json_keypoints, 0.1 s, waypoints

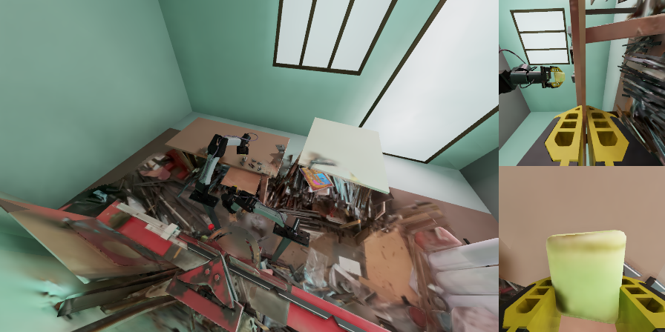R -530 -242 10, -42 -16 -89, -33 94 -1, 49. L -240 -184 -111, -100 0 0, 0 0 -100, 2. Camera 355 182 920, -62 -25 -74, -38 93 0
{"right": {"points": [-479.8, -223.0, 117.1, -519.1, -274.7, 10.4, -541.9, -209.4, 9.6]}, "left": {"points": [-120.3, -184.9, -110.2, -240.2, -184.4, -121.7, -240.3, -184.5, -99.5]}}

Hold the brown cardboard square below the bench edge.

{"right": {"points": [-499.8, -229.2, 112.9, -541.2, -276.0, 6.3, -560.4, -220.4, 5.6]}, "left": {"points": [-114.6, -184.6, -113.0, -234.6, -182.9, -123.3, -234.6, -182.9, -103.3]}}
